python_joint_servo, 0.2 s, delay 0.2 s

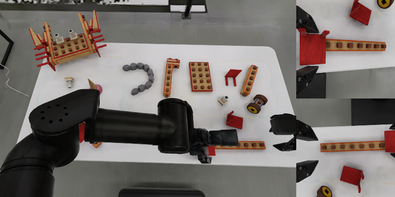R joints -112 -82 132 -128 -8 43 60, 333 -364 120, 0 0 -100, 100 1 0, 45. L joints 108 163 78 -101 65 47 0, 308 -148 25, 0 -50 -86, -100 -1 0, 74. Camera 213 86 740, 39 1 -92, 2 -100 0
right.servo_j([-1.947, -1.431, 2.299, -2.243, -0.133, 0.748, 1.043])
right.gripper.move(0.045)
left.servo_j([1.877, 2.853, 1.353, -1.758, 1.130, 0.812, 0.002])
left.gripper.move(0.074)

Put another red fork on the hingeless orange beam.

right.gripper.move(0.046)
left.servo_j([1.853, 2.821, 1.369, -1.809, 1.158, 0.835, 0.008])
left.gripper.move(0.080)
